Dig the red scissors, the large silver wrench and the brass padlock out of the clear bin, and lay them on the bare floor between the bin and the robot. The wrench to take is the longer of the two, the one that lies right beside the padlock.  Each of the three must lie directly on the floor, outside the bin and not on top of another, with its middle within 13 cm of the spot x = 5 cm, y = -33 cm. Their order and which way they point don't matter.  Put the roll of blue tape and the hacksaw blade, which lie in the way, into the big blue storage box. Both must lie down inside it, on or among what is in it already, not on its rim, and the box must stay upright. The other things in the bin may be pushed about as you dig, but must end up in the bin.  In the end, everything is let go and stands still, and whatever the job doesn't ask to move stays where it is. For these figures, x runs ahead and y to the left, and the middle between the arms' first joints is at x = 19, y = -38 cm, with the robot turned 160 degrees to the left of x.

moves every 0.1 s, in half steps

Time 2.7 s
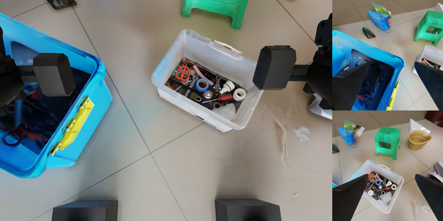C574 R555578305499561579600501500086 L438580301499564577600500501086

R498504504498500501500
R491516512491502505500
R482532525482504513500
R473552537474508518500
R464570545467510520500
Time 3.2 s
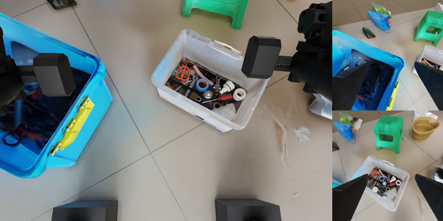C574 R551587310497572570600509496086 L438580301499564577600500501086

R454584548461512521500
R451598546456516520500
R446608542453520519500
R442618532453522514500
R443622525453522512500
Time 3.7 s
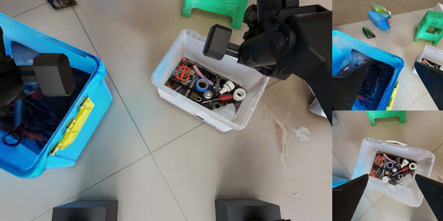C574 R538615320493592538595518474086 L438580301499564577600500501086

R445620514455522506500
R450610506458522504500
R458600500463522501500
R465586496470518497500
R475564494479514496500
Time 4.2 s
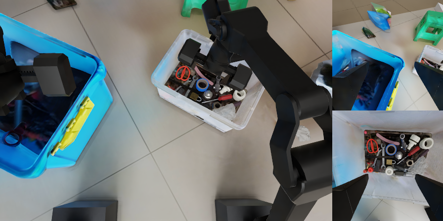C574 R528639320496599510589508455086 L438580301499564577600500501086

R485536495487508498500
R493510500
hold
hold
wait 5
R498516501
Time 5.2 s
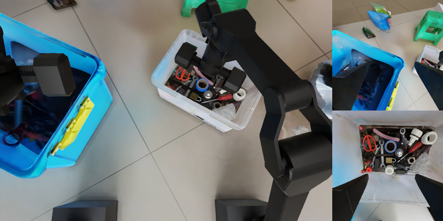C574 R526644320497600504587504451086 L438580301499564577600500501086

R497552507
R493600509
R494630506500502500500
R496636498500504500500
R498616489
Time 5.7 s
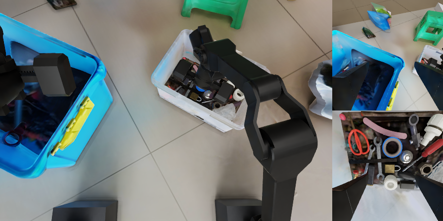C574 R526670320497600505587505450086 L438580301499564577600500501086

R501576490
R500530496
R498506501
hold
hold
hold
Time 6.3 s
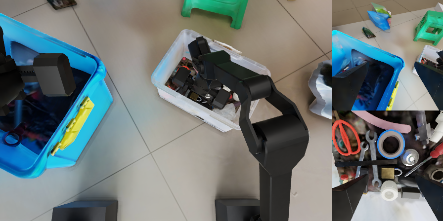C574 R526677319497600504587505450086 L438580301499564577600500501086

R500504500500502500468
R498508501500502500468
R499510498500500500483
R498510501
R500510500
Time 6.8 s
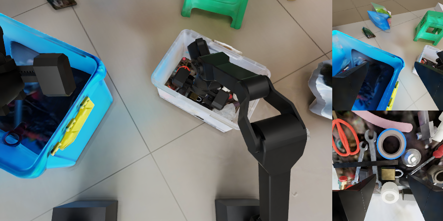C574 R525679319497600505586505450055 L438580301499564577600500501086

R501512497
R499510498
R499510498
R500510500
R500510500
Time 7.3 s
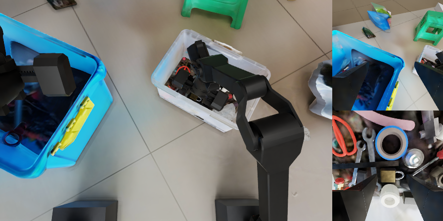C574 R525681319497600505586505450054 L438580301499564577600500501086

R499510498
R499510498
R501506497
R499506498
R501506497
R502504499
R501506497
R501506497
R501506497
R501506497
R499504498
R501506497
R502506499
R499504498
R501506497
R502504499
R501506497
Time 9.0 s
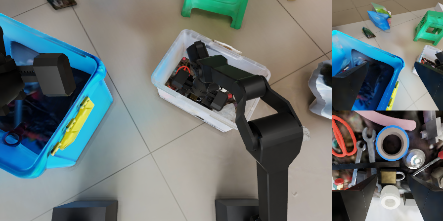C574 R525681319497600505586505450054 L438580301499564577600500501086

R501506497497500499460
R501506497497500499460
R499506498498500501460
R501504497498500501461
R502506496499500498461
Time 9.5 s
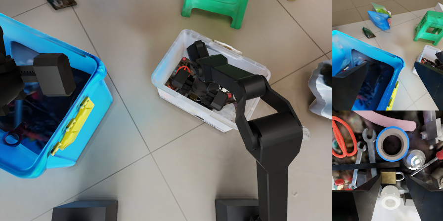C574 R525681319497600505586505450040 L438580301499564577600500501086

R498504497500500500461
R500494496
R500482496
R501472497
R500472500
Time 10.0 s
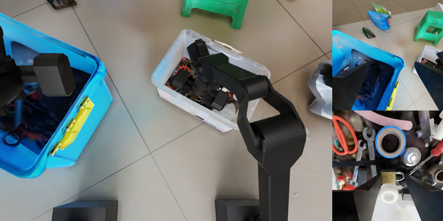C574 R525679318497600504586504450040 L438580301499564577600500501086

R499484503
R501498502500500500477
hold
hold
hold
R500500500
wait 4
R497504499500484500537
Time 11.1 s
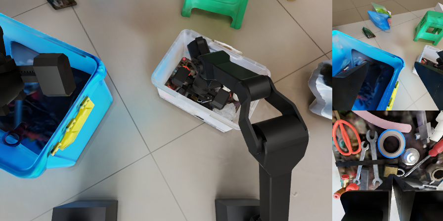C574 R525677319497600505587505450004 L438580301499564577600500501086

R496508500500470500537
R496512500500478500529
R498514501500492500507
R500514500
R500512500
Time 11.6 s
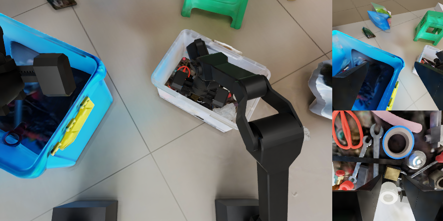C574 R524680319496600504592505461036 L438580301499564577600500501086

R500512500
R499508498
R497502502
R493502504
R491502505
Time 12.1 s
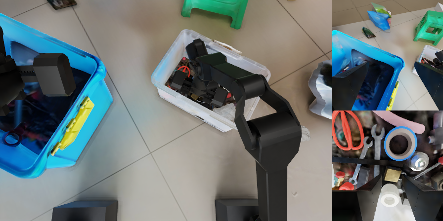C574 R524680320496600504592505462036 L438580301499564577600500501086

R493502504
R491502505
R491500505
R493502504
R490502503
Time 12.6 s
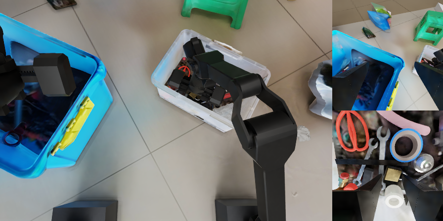C574 R522680321496600504592505462036 L438580301499564577600500501086

R492500507
R495502503
R497504499
hold
R499504498
R502504499
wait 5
R502498499
R502496499
R508494498500510500500
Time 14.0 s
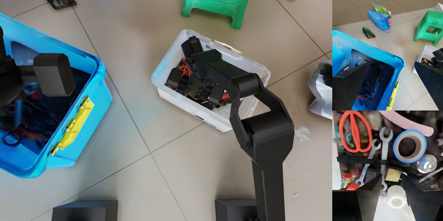C574 R521680321496600504592505461036 L438580301499564577600500501086

R510490497500518500500
R513488495500524500500
R512484500503522501500
R509490499500514500500
R504494502
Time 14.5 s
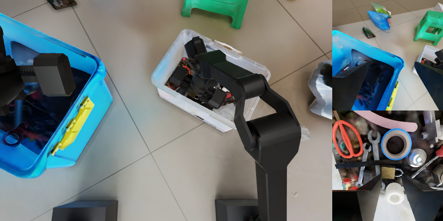C574 R524679320497600504585505447036 L438580301499564577600500501086

R499496503
R501496502
hold
R501496502
R501496502
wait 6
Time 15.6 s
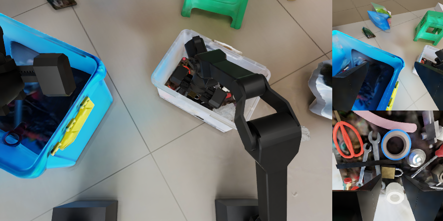C574 R524678320497600504585505447036 L438580301499564577600500501086

R501502502500508500515
R504504502500518500515
R501508502500514500507
R501510502500506500500
R501510502
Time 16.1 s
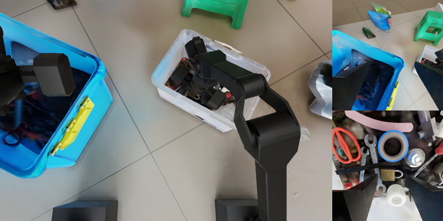C574 R524679321498600505580505440051 L438580301499564577600500501086

R502510499
R500510500
R500510500
R498510501
R498506501
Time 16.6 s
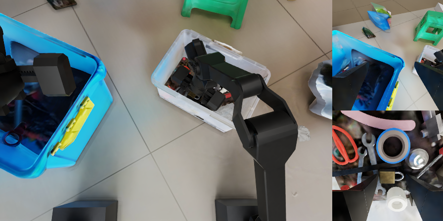C574 R524682321498600505580505440051 L438580301499564577600500501086

R500504500
hold
hold
hold
R501500502500500500460
R502500499500500500460
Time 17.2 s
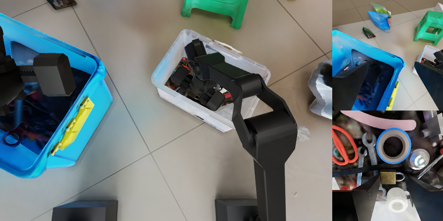C574 R524682321497600505580505440041 L438580301499564577600500501086

R500500500500500500460
R500500500500500500461
R500500500500500500461
R502502499500500500461
R500488500
R501478497
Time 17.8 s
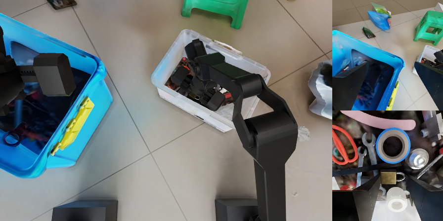C574 R524681321498600505580505440040 L438580301499564577600500501086

R500470500
R501472502
R499482503
R501494502
hold
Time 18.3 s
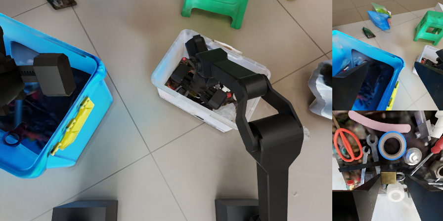C574 R524677320498600505580505440040 L438580301499564577600500501086

hold
R497480499502498499490
R490428492504490500490
R485370479506480499490
R484332461508474498490
R489332443508474498490
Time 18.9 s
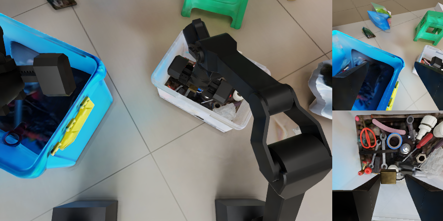C574 R521651316498600508588506452040 L438580301499564577600500501086

R497356441508478498490
R499408456504484500490
R500462481502492499490
R502494496
hold
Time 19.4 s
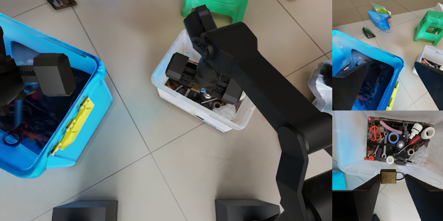C574 R521635309497599511592507461040 L438580301499564577600500501086

hold
hold
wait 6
R491502493
R472510473
R447522443497500502490
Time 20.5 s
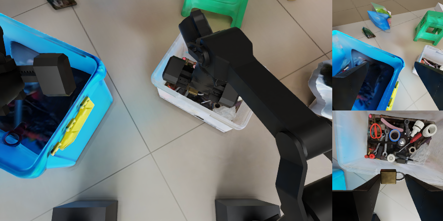C574 R517636306497599511592507461040 L438580301499564577600500501086

R431532416497498502490
R425538391495498503490
R431544373496498500490
R443548362496498500490
R459548361496498500490
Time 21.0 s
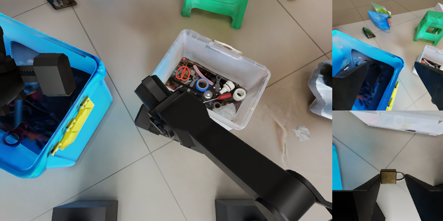C574 R501645277496600509593507463040 L438580301499564577600500501086

R474544371
R490538390496498500490
R499530417
R503520451
R502510480
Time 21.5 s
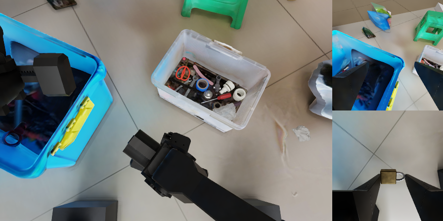C574 R499652256496600507593507464040 L438580301499564577600500501086

R502502496
hold
hold
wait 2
R496510498
R487536487
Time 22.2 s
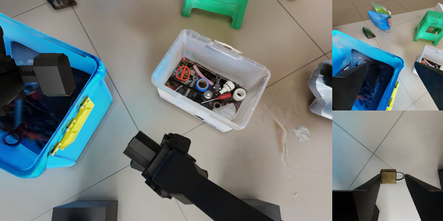C574 R498654255496600507593507464040 L438580301499564577600500501086

R480568475497498499490
R477592462
R483604452497500499490
R493604446497500499490
R500592446
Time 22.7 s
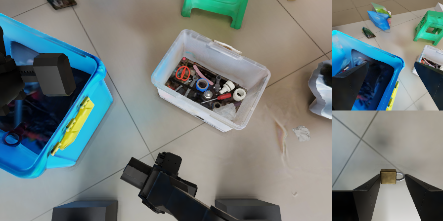C574 R495676245496600506593506465040 L438580301499564577600500501086

R507572456497500499490
R508544470
R503518489
R499504498
hold
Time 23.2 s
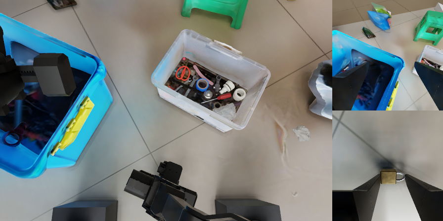C574 R496684240496600505593505465040 L438580301499564577600500501086

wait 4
R500500500500500500535
R500500500500500500535
R500500500500500500533
R500500500500500500512
hold
